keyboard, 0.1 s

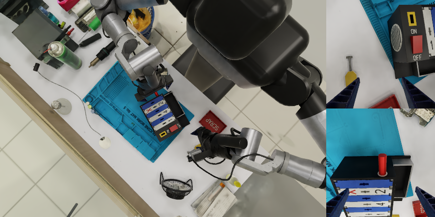R -28 925 136, 9 98 -15, 86 0 50, 103. L 141 925 -72, -49 87 1, -37 -22 90, 67. Camera 1051, 0 100 8, 100 0 0

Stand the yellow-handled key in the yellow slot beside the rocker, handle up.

L> d9 f2 s5 k2 j3 z9
